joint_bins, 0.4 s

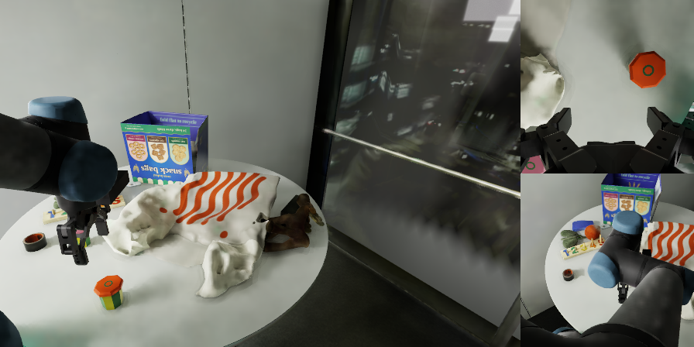R joints -177 -110 144 -125 -90 68, 272 148 104, 0 0 -100, -91 -42 0, 85. Camera -43 -342 518, 84 33 -44, 38 -92 4

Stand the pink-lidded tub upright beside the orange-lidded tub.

166 172 90 121 128 158 254
